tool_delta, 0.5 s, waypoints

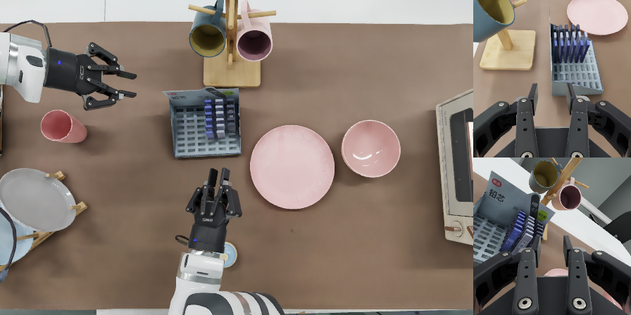R -36 673 43, 16 18 97, 81 -59 -2, 32. L -233 659 238, 76 65 1, 1 0 -100, 40. Camera 854, 0 99 12, 100 0 0

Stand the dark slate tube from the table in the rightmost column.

R500500500500500500499 L512498495499501500501
